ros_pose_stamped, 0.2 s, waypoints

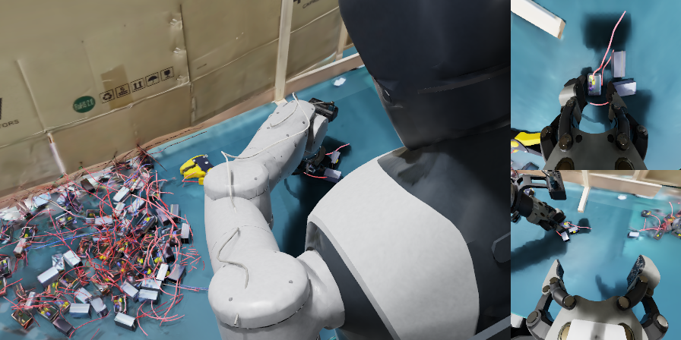R 355 -349 169, 78 21 -60, 25 -97 -1, 121. L 478 -162 21, 23 -36 -91, -84 -54 0, 35. Camera -280 410 1171, 55 -30 -78, -48 -88 0
right_pose: {position: {x: 0.3554, y: -0.3488, z: 0.1692}, orientation: {x: -0.886, y: -0.113, z: -0.445, w: 0.060}}
right_gripper: {position: 0.1206}
left_pose: {position: {x: 0.4779, y: -0.1622, z: 0.0214}, orientation: {x: 0.855, y: -0.471, z: 0.190, w: 0.104}}
left_gripper: {position: 0.0346}

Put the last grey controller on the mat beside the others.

left_pose: {position: {x: 0.4800, y: -0.1615, z: 0.0428}, orientation: {x: 0.856, y: -0.469, z: 0.191, w: 0.104}}
left_gripper: {position: 0.0358}
